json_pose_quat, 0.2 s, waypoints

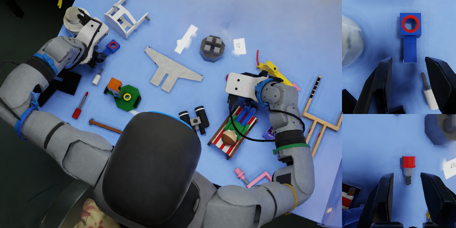R 325 -88 49, 25 53 -81, 92 12 37, 30. L 273 283 45, 41 -15 -90, -34 -94 0, 36. Camera -14 -32 1008, 20 8 -98, 36 -93 0
{"right": {"position": [0.325, -0.088, 0.049], "rotation": [0.071, -0.592, -0.743, -0.303], "gripper": 0.030}, "left": {"position": [0.273, 0.283, 0.045], "rotation": [0.037, 0.960, -0.169, 0.218], "gripper": 0.036}}

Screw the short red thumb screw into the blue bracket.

{"right": {"rotation": [0.072, -0.592, -0.743, -0.303], "gripper": 0.031}, "left": {"position": [0.271, 0.280, 0.056], "rotation": [0.060, 0.931, -0.172, 0.317], "gripper": 0.037}}
